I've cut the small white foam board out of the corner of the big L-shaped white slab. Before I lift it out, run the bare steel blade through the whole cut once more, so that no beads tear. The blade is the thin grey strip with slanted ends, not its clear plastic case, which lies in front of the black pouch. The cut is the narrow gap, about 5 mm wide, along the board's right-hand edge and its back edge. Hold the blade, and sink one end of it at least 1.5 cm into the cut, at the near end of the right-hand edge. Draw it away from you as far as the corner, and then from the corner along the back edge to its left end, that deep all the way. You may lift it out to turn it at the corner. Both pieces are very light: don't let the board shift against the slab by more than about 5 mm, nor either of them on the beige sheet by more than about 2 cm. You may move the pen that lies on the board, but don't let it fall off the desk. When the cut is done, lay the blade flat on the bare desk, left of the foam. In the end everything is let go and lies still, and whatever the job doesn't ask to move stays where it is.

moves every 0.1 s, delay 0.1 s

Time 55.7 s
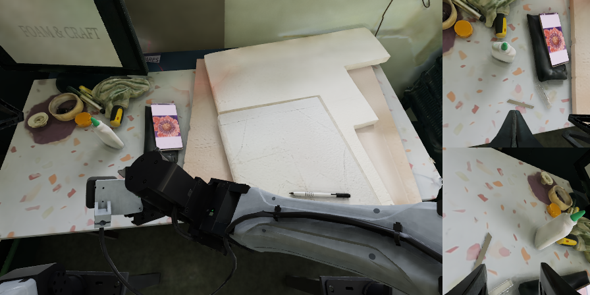C563 R449608287419548533505449586038 L420572302512586549599488498000

hold
hold
hold
hold
hold
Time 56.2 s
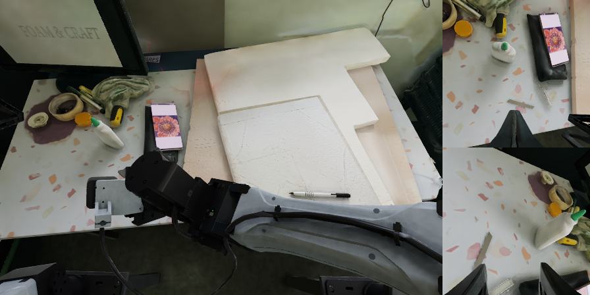C563 R449608287419548533505449586038 L420572302512586549599488498000

hold
hold
hold
hold
hold
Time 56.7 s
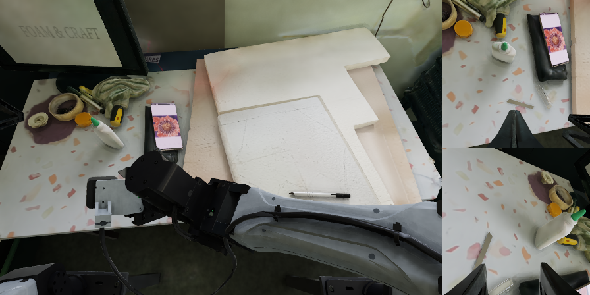C563 R449608287419548533505449586038 L420572302512586549599488498000

done
